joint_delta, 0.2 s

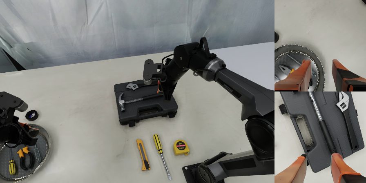R joints 12 81 -64 5 59 -60, 302 -201 205, 29 13 -95, 92 -33 23, 35. L joints 7 57 -40 -21 53 49, 219 252 206, 38 -26 -89, -58 -81 -1, 32. Camera -92 -15 717, 60 -15 -78, -21 -98 2

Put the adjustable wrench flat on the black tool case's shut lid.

R497497508498499500502 L500500500500500500499
